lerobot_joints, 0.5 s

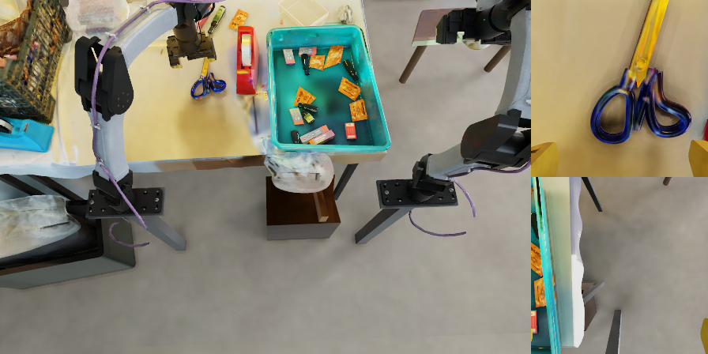R joints -14 78 97 -83 -7 -10, 277 -447 292, 44 2 -90, -2 -100 -3, 93. L joints -30 118 105 -71 -6 -41, 372 203 113, 13 3 -99, 19 -98 0, 70. Camera -301 16 979, 35 0 -94, -3 -100 -1
{"right_j1.pos": -13.7, "right_j2.pos": 78.4, "right_j3.pos": 96.8, "right_j4.pos": -83.4, "right_j5.pos": -6.9, "right_j6.pos": -10.4, "right_grip.pos": 100, "left_j1.pos": -30.1, "left_j2.pos": 118.3, "left_j3.pos": 105.5, "left_j4.pos": -71.3, "left_j5.pos": -5.5, "left_j6.pos": -40.8, "left_grip.pos": 75}

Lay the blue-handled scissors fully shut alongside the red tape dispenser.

{"right_j1.pos": -13.7, "right_j2.pos": 78.4, "right_j3.pos": 96.8, "right_j4.pos": -83.4, "right_j5.pos": -6.9, "right_j6.pos": -10.4, "right_grip.pos": 100, "left_j1.pos": -30.5, "left_j2.pos": 116.1, "left_j3.pos": 105.5, "left_j4.pos": -72.8, "left_j5.pos": -6.3, "left_j6.pos": -42.3, "left_grip.pos": 76}
